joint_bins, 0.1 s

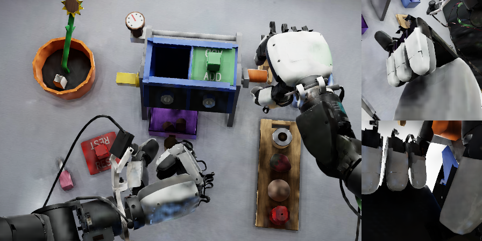R joints -33 -75 77 52 30 -94, 553 -79 79, 11 76 -64, -98 -1 -18, 37, tips 44 105 69, 46 42 75, 27 74 5, 40 74 -9, 51 73 -27. L joints 51 -65 51 16 -34 140, 408 60 83, 51 0 -86, 2 -100 2, 37, tips 35 -104 70, 35 -42 72, 12 -75 5, 24 -76 -10, 38 -78 -26. Camera 229 24 890, 27 3 -96, 11 -99 0

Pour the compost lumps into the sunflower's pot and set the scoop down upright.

128 128 128 128 128 128 116 128 128 128 128 128 128 128 128 128 128 128 128 128 128 128 128 129 127 128 128 127 116 128 128 128 128 128 128 128 128 128 128 128 128 128 128 128
